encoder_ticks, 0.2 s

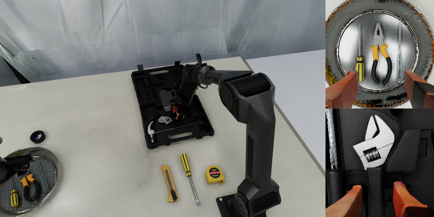R joints 7 121 -79 14 52 -91, 389 -194 35, 0 16 -99, 100 3 0, 35. L joints 12 71 -32 8 40 -15, 214 350 121, 25 9 -96, 33 -94 -1, 59. Camera -92 -15 717, 60 -15 -78, -21 -98 2
2131,3425,1147,2204,2643,1014,35,2185,2855,1686,2141,2499,1874,59

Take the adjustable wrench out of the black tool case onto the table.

2135,3434,1157,2212,2630,1005,0,2185,2855,1686,2141,2499,1874,60
